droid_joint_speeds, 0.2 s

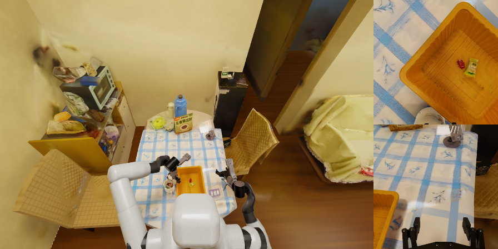R joints -10 28 3 -126 40 58 -12, 454 -246 166, 79 16 -59, 18 -98 -2, 71. L joints -110 24 130 -96 -133 50 22, 412 100 125, 7 -6 -100, -69 -73 0, 39. Camera -78 46 1254, 68 -3 -74, -3 -100 1

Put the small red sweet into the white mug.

[0.00, 0.00, 0.00, 0.00, 0.00, 0.00, 0.00, 0.00, 0.39, -0.44, -0.09, 0.24, -0.92, -1.08, 0.74, 0.48]
